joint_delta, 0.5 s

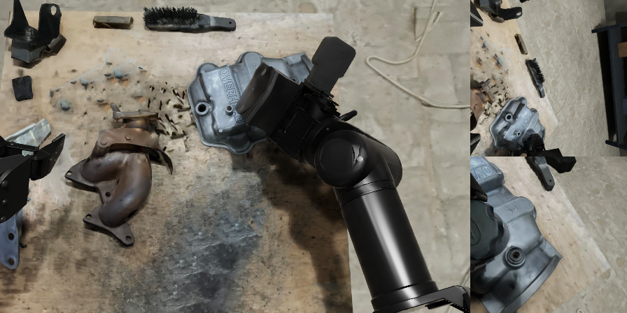R joints -31 -2 38 -57 -76 33 -36, 564 26 64, 50 30 -81, -11 -91 -41, 61. L joints 25 14 26 -153 -3 74 -45, 365 322 273, 79 -23 -57, -29 -96 -1, 105. Camera 183 -5 972, 27 7 -96, 26 -97 0

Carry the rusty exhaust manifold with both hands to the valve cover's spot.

R505474524460460488480528 L553548499575503305464481
